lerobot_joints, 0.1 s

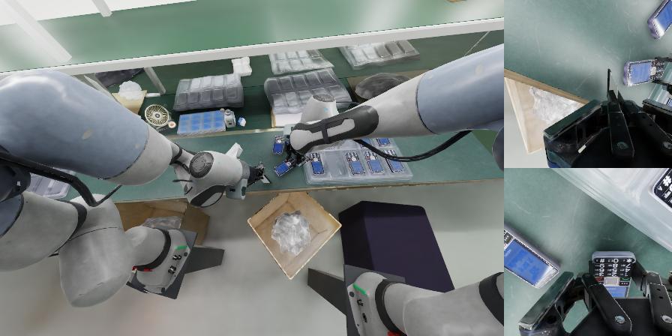R joints 5 32 26 -119 -3 145 -106, 476 -69 21, -14 14 -98, -70 -72 -1, 50. L joints -44 6 0 -164 3 200 88, 337 62 86, 36 -35 -87, 63 -60 50, 3. Camera 57 -7 714, 45 16 -88, 19 -98 -8
{"right_j1.pos": 5.2, "right_j2.pos": 31.5, "right_j3.pos": 25.7, "right_j4.pos": -119.2, "right_j5.pos": -2.6, "right_j6.pos": 144.8, "right_j7.pos": -105.6, "right_grip.pos": 57, "left_j1.pos": -43.9, "left_j2.pos": 5.5, "left_j3.pos": 0.2, "left_j4.pos": -164.4, "left_j5.pos": 2.8, "left_j6.pos": 200.1, "left_j7.pos": 87.6, "left_grip.pos": 3}

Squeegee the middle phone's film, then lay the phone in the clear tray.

{"right_j1.pos": 5.3, "right_j2.pos": 32.1, "right_j3.pos": 26.0, "right_j4.pos": -119.2, "right_j5.pos": -2.4, "right_j6.pos": 144.7, "right_j7.pos": -105.9, "right_grip.pos": 10, "left_j1.pos": -42.6, "left_j2.pos": 5.4, "left_j3.pos": 0.1, "left_j4.pos": -164.8, "left_j5.pos": 5.4, "left_j6.pos": 200.7, "left_j7.pos": 86.0, "left_grip.pos": 0}
